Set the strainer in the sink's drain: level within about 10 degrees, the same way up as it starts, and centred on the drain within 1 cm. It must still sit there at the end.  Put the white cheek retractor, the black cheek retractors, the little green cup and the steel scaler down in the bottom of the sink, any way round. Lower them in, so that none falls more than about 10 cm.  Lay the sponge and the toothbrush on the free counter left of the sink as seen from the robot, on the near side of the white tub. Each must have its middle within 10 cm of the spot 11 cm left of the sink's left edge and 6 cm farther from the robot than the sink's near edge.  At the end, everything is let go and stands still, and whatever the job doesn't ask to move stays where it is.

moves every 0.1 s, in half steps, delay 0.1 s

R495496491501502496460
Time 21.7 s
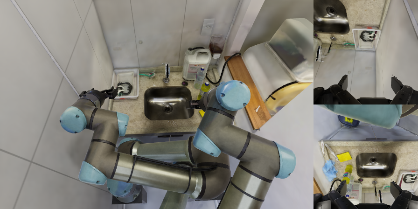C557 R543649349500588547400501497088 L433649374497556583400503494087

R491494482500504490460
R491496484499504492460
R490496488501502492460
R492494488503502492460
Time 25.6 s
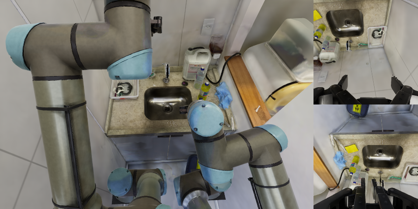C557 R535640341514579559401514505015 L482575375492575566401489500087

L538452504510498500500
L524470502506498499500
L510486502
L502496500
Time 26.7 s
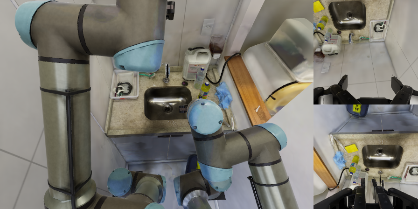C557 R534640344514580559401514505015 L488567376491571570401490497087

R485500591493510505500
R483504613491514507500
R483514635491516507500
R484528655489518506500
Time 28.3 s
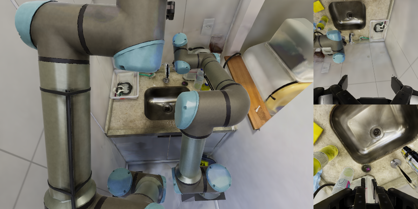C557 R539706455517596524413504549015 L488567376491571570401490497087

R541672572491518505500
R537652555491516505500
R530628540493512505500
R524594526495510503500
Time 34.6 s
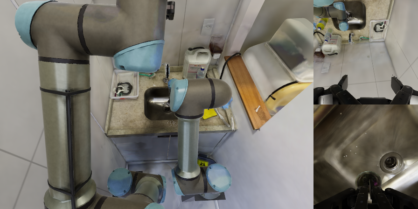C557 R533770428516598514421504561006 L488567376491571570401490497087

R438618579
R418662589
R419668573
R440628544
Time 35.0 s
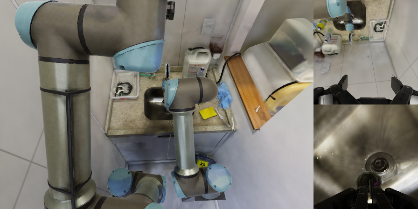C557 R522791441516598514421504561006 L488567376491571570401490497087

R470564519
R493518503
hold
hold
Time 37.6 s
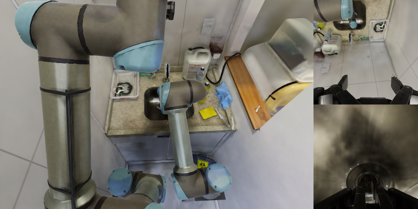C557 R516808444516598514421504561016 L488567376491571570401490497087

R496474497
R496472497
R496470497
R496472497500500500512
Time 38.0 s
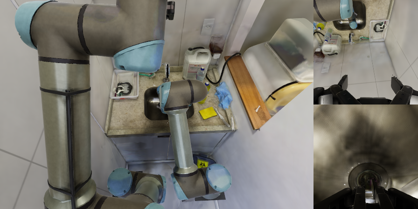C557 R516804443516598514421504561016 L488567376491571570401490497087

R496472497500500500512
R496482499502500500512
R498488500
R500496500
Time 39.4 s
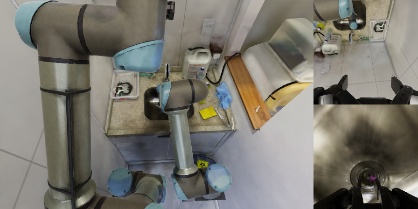C557 R516798442516598514421504561028 L488567376491571570401490497087

R585402452492478499500
R605380431490472498500
R613372410490468498500
R614374390490464500500
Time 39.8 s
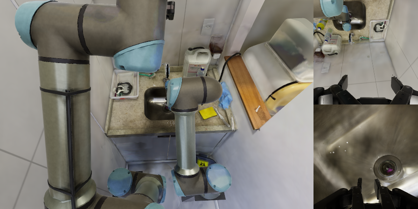C557 R531781433515598511413508548028 L488567376491571570401490497087

R605386374490464500500
R592400366490466500500
R573420368492468501500
R557440382494472501500
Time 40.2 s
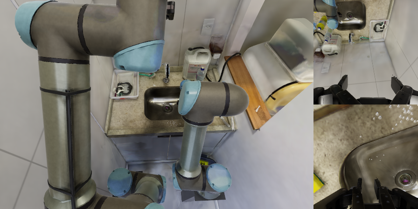C557 R550760410513599509404510527028 L488567376491571570401490497087

R538460405496478501500
R523478439496486499500
R507492473498494500500
R501500494
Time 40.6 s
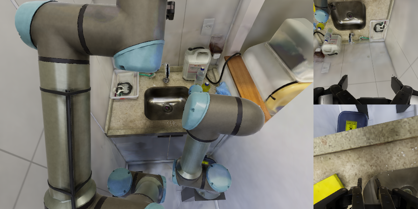C557 R557753395512599508402511515028 L488567376491571570401490497087

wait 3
R504500501
R520498501498494500500
R542496503496488499500
R564492505494482499500
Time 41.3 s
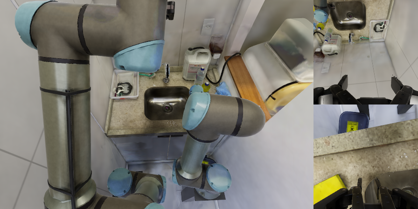C557 R559753395512599507401511512028 L488567376491571570401490497087

R582488506494478499500
R597486504492472499500
R608484498492470499500
R613484493490468498500
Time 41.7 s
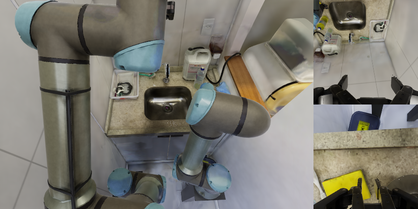C557 R574751395512599504401512497028 L488567376491571570401490497087

R612482487492468499500
R610484484492468499500
R603484479492472501500
R593486477492474501500
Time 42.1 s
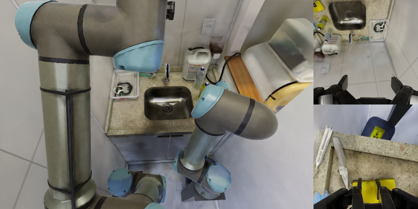C557 R594748393512599502404512477028 L488567376491571570401490497087

R577486477494478501500
R558490481496482499500
R537494488498490500500
R515496496
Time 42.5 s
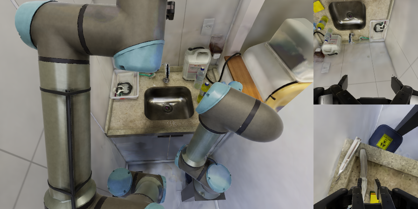C557 R607746389512599499407511464028 L488567376491571570401490497087

R504498499
hold
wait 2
R501510504
R503522507
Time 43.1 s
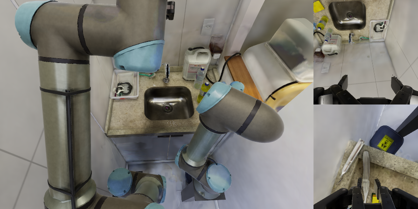C557 R609746388512599499408511463028 L488567376491571570401490497087

R505532509
R505532507500498500500
R503534505
R504534503
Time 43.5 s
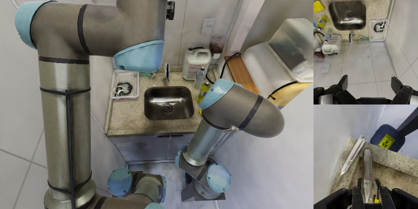C557 R610751390512599500408511463028 L488567376491571570401490497087

R502524500
R502520498
R500522498
R500520498
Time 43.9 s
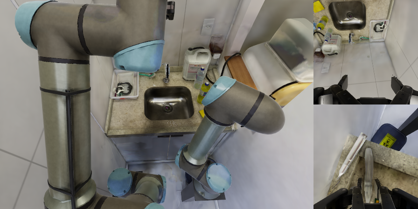C557 R610755390512599500408511462028 L488567376491571570401490497087

R500516498
R502514498
R500512498500500502472
R500506500500500502472
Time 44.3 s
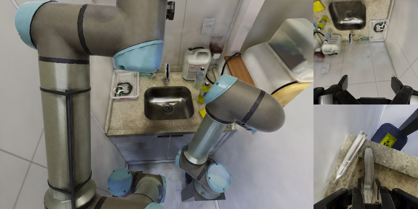C557 R611758390512599500408511462028 L488567376491571570401490497087

R498502500500500502473
R500502500498500500483
R500502500500500500483
R500500498500500500483
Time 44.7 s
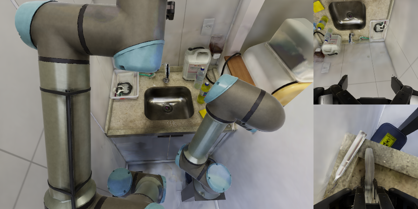C557 R610758390512599499408511462017 L488567376491571570401490497087

R500500498
hold
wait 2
R500490500
R500478500
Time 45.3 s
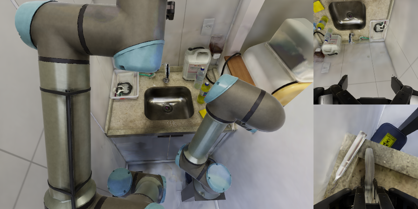C557 R610758390512599499408510462017 L488567376491571570401490497087

R502466502
R502464502
R502464502
R502466502
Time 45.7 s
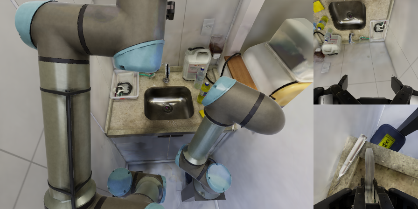C557 R610753390511599499408510462017 L488567376491571570401490497087

R502478502
R502490502
hold
hold
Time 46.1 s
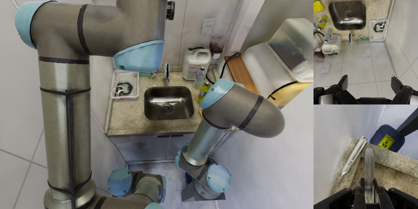C557 R610750390511599499408510462017 L488567376491571570401490497087

R482496509
R435492525502494502490
R365486544505486505490
R299480551507480509490
R252476539506478511490
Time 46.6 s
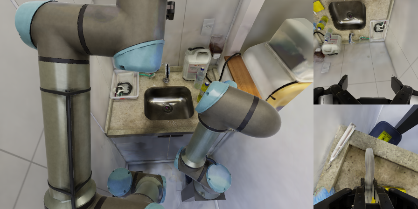C557 R595748395510600502410509458017 L488567376491571570401490497087

R230476515504476513490
R234474489504476513490
R260478465502478513490
R309482455500482512490
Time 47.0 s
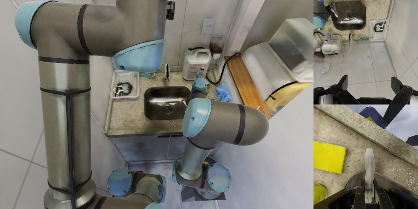C557 R548744397501600505417504445017 L488567376491571570401490497087

R378490463499488508490
R446494481499494504490
R487498494
hold
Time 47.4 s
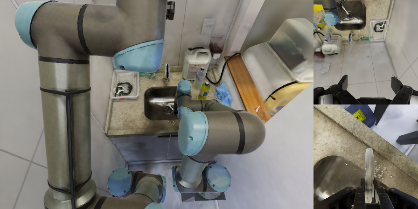C557 R528742392497600505421500439017 L488567376491571570401490497087

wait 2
R483500507
R438502530
R369506557
R298514567
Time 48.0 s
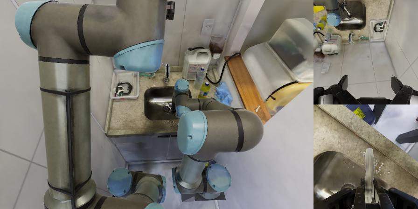C557 R521742395496600505421500439017 L488567376491571570401490497087

R237526553
R198540522
R297532502
R299538478
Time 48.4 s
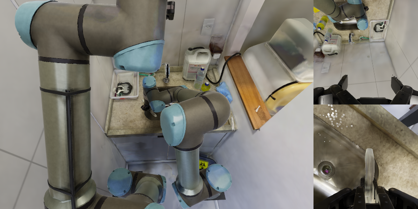C557 R475747402496600505421500439017 L488567376491571570401490497087

R299544456
R256552434
R345538443
R430518472
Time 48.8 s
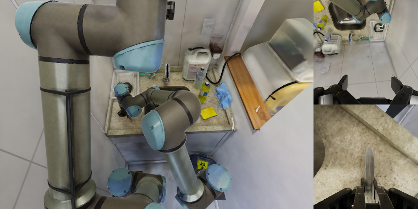C557 R439754394496600505421500439017 L488567376491571570401490497087

R483506493
hold
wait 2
R500510502
R500518500
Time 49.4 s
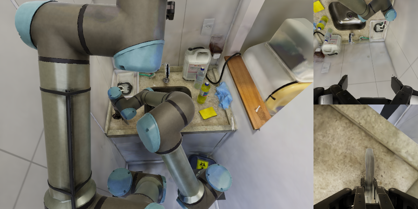C557 R433756392496600505421500439017 L488567376491571570401490497087

R500516500
R500514500
R500514500
R500514500
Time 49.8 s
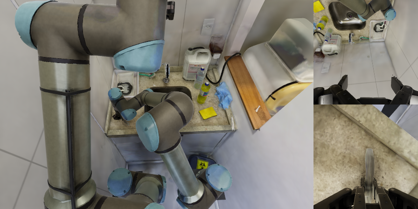C557 R433758392496600505421500439017 L488567376491571570401490497087

R500506500500500500514
R502504498500500500510
R502502498500500500510
hold
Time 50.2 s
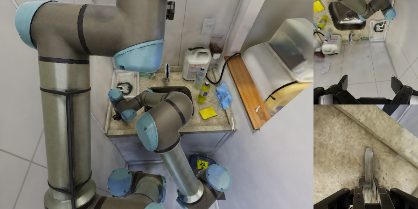C557 R433760392496600505421500439026 L488567376491571570401490497087

R500494500
R500486500
R500478500
R500472502
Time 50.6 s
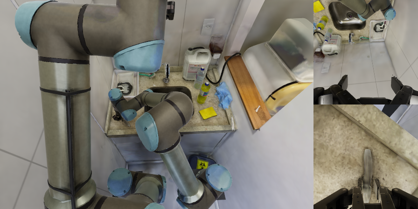C557 R434759392497600504421500439027 L488567376491571570401490497087

R500470502500500500493
R500468502500500500493
R498478502502500500493
R500490502
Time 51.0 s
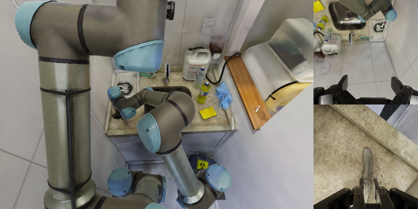C557 R434754392497600504421500439020 L488567376491571570401490497087

hold
hold
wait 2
R495476528500494502500
R490424583499482504500
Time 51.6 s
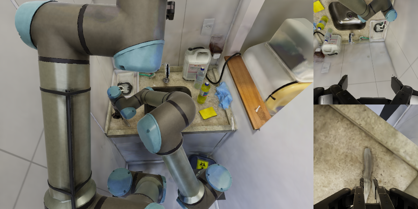C557 R433753393497600505421500439020 L488567376491571570401490497087

R489374634499472506500
R497380623501474506500
R501434565499486504500
R503486517
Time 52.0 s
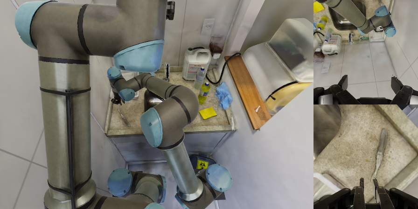C557 R432735412493600505430498428020 L488567376491571570401490497087

hold
hold
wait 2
R497502508500496500500
R489500529500490500500
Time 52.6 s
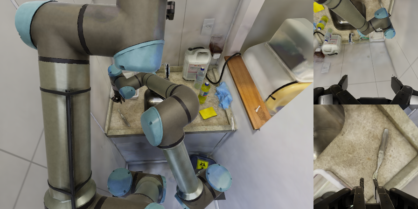C557 R432734413492600504431498428020 L488567376491571570401490497087

R480500557500480502500
R471502586497470506500
R468506606497462508500
R470508619499456508500
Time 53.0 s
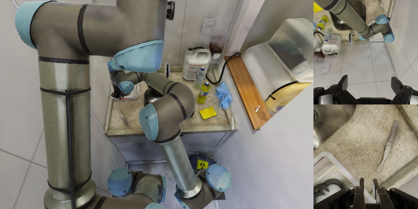C557 R429734424490599502442496419020 L488567376491571570401490497087

R475512622501454508500
R481514621500454510500
R489516612500456510500
R495516599502458511500
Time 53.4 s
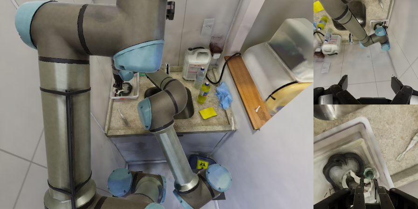C557 R424736446484599498467493406020 L488567376491571570401490497087

R501516579502464511500
R502514559503472509500
R502510537501482504500
R501504516500492502500
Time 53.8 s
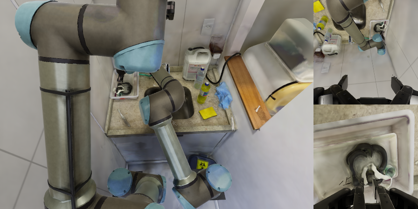C557 R424739460479598496489493401020 L488567376491571570401490497087

hold
hold
hold
hold
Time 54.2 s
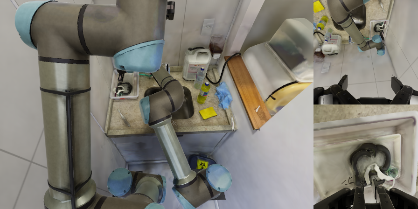C557 R424739461478598495491493401020 L488567376491571570401490497087

R498512500500494500500
R494524501500488500500
R492532501500484500500
R492532501500486500500
R492532497500490500500
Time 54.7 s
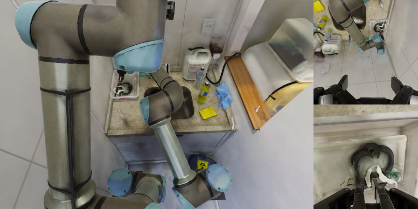C557 R423743462479598494497493400020 L488567376491571570401490497087

R492532497500494500500
R490528496
R490528496
R492524497
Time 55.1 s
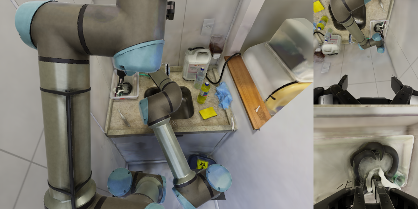C557 R422748461479598493501493400020 L488567376491571570401490497087

R494520497
R496510497500500500480
R496506497500500500480
R498502498500500500480
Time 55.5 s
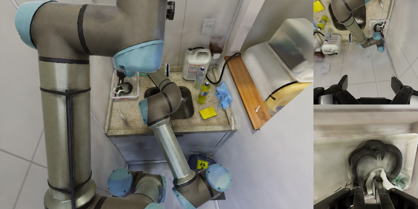C557 R422751461479598493501493400016 L488567376491571570401490497087

R498502498500500500487
R498502498500500500488
R498502498500500500488
hold
hold
